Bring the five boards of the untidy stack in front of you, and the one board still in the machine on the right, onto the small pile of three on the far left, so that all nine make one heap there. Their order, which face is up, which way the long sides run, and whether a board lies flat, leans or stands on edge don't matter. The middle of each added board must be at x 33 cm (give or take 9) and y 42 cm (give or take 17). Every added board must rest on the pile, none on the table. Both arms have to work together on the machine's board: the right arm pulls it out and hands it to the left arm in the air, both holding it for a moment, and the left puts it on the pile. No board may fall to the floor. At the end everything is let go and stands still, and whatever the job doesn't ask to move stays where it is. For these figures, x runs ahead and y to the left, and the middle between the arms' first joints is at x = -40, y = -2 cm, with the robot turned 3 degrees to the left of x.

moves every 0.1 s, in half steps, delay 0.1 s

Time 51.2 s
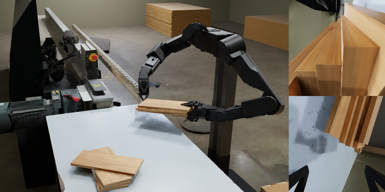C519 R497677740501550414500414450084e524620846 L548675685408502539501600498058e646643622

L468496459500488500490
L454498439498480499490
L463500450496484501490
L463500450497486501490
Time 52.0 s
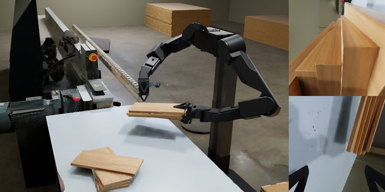C519 R497677740501550414500414450084e524620846 L535672669402502522502600500058e642643620

L457498448498484499490
L446498436498480499490
L461496443497484503490
L460494439495484502490
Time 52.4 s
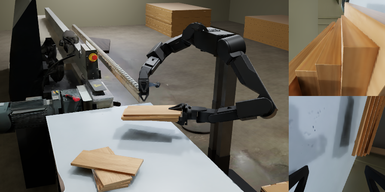C519 R497677740501550414500414450084e524620846 L528672661401502512502600501058e639645620

L456496439496484501490
L447498430498480499490
L460496441496484501490
L459492436495484502490
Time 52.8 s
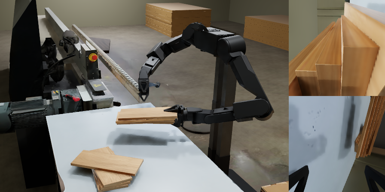C519 R497677740501550414500414450084e524620846 L521671652400502503502600501058e635647621

L453492434496482501490
L443492422498478499490
L458490434497482501490
L459486430495482502490
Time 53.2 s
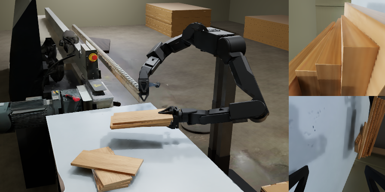C519 R497677740501550414500414450084e524620846 L514671644400503493503600501058e631649621

L454488428495482502490
L444490420496478501490
L461490431496482501490
L461486424496482501490
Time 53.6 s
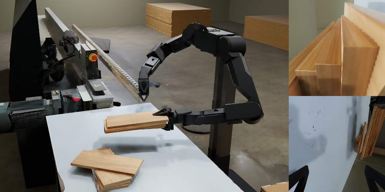C519 R497677740501550414500414450084e524620846 L506670635401502484502600501058e626651622

L456488422497480501490
L444488414497476501490
L460484428497482503490
L462486423495484502490
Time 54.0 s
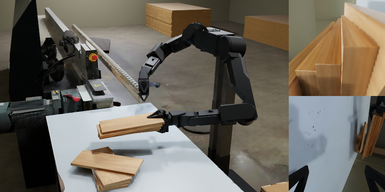C519 R497677740501550414500414450084e524620846 L499670627403502474502600502058e619653623

L457492419496482501490
L447494406496478499490
L463488425496482501490
L466486422495484502490
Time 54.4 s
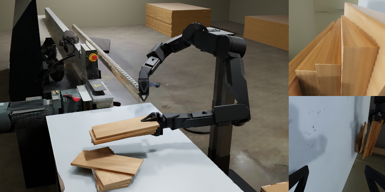C519 R497677740501550414500414450084e524620846 L492671618406503466502600502058e612654624

L458490421496484501490
L445494406496478501490
L464488423496482501490
L467488420496484501490
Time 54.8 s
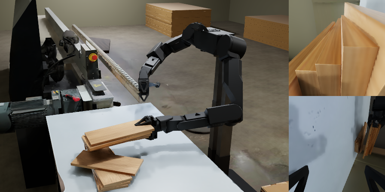C519 R497677740501550414500414450084e524620846 L484672609409502458502600502058e604655625

L461494418496484501490
L454496409496480501490
L457506412496482501490
L464514423496486499490
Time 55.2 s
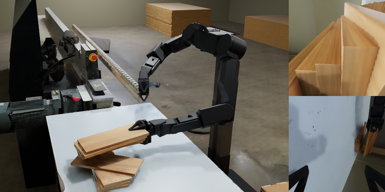C519 R497677740501550414500414450084e524620846 L477674600413501452501600502058e595655627

L478512437497488497490
L492522450497490497490
L497520461496494499490
L494512464496494499490
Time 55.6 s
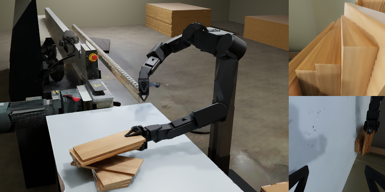C519 R497677740501550414500414450084e524620846 L474680594415502448501600502058e587655629

L493506468496496499490
L492504469
L495510473497496497490
L499508472497496497490
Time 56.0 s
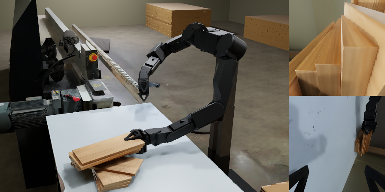C519 R497677740501550414500414450084e524620846 L473683594415500448499600501058e584655631

L500510470498496495490
L499514472496496494490
L501518473496496494490
L502516471498496493490
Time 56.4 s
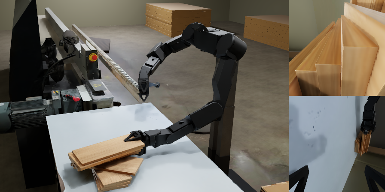C519 R497677740501550414500414450084e524620846 L473685593415498448498600500058e583655632

L502516471499496491490
L503518474499496491490
L506518472499496491490
L506518472499496491490
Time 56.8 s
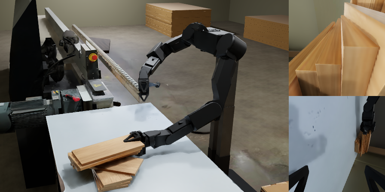C519 R497677740501550414500414450084e524620846 L472685593415498448497600500058e582655633

L506518472499496491490
L506516472499496491490
L506516472499496491490
L508516473499496491490
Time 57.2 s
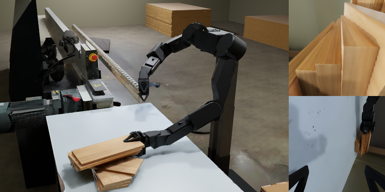C519 R497677740501550414500414450084e524620846 L472685593415498448497600500058e581655633

L507516481501496492490
L506516483501496492490
L507516486500496494490
L509516486500498494490
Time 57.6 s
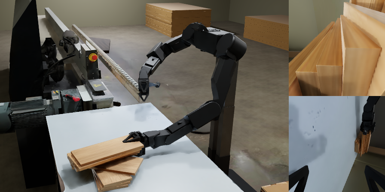C519 R497677740501550414500414450084e524620846 L472685592415499448498600500058e580654633

L509516486500498494490
L509514486498498493514
L509514486498498493510
L509514486499498496509
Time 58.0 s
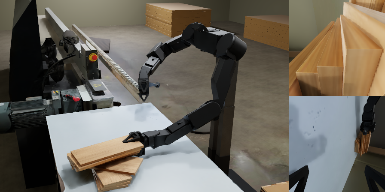C519 R497677740501550414500414450084e524620846 L472685592415499447499600500062e580654633

L510516489
L510516491
L509516493
L509516493499498496516
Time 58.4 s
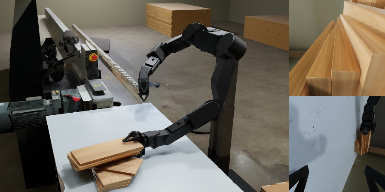C519 R497677740501550414500414450084e524620846 L471685592415499447499600500067e580654632

L511516493499498496516
L511520498500500494509
L511526504502500494500
L510526508
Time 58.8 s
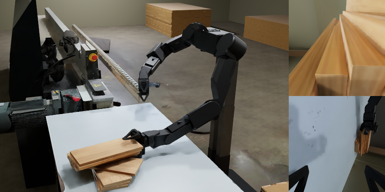C519 R497677740501550414500414450084e524620846 L472683589416498446498600499082e580653632

L507526509
L503518510
L503516510
L504514508
L502512507
L499504504
L504498506
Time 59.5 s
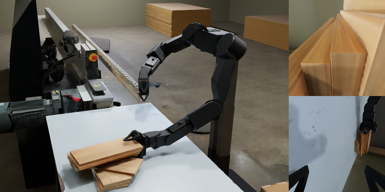C519 R497677740501550414500414450084e524620846 L473685589416499446499600499082e581654632

L513498511
L533500527
L548492532
L558486534
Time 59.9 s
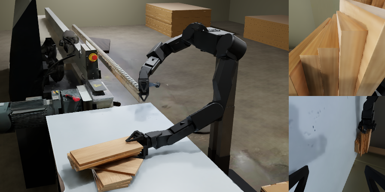C519 R497677740501550414500414450084e524620846 L475687592416501445501600501082e584656632

L557480537497504503500
L550466544498506506500
L545460540498504506500
L531462526498504506500
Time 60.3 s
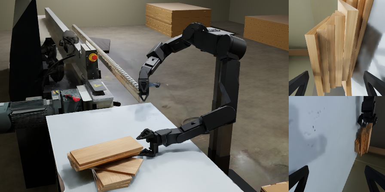C519 R497677740501550414500414450084e524620846 L489687600416502445502600501082e600659631

L530452528498504506500
L541442528
L537444526499504504500
L524454517
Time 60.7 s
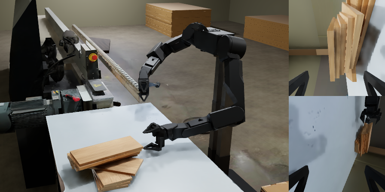C519 R497677740501550414500414450084e524620846 L496682605416502446502600500082e610659629

L506466506498500506500
L502476501
L502490494
L501490496
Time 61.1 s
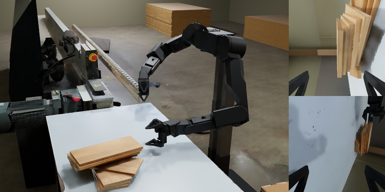C519 R497677740501550414500414450084e524620846 L498678607416501446501600500082e613658628

L501490496
L501492496
L501494498
L501496496
hold
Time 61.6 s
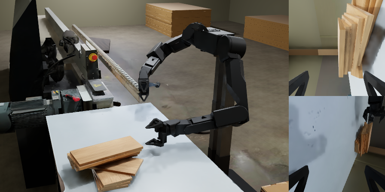C519 R497677740501550414500414450084e524620846 L498677607416500446500600499082e613658628

hold
hold
hold
hold
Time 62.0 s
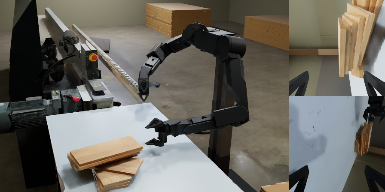C519 R497677740501550414500414450084e524620846 L498677607416500446500600499082e613658628

hold
hold
hold
hold
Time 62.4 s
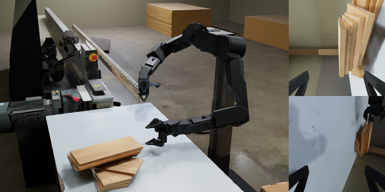C519 R497677740501550414500414450084e524620846 L498677607416500446500600499082e613658628

hold
hold
hold
hold
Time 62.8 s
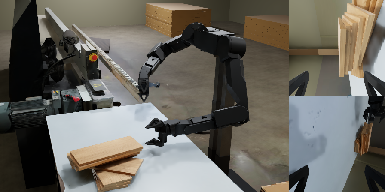C519 R497677740501550414500414450084e524620846 L498677607416500446500600499082e613658628

done
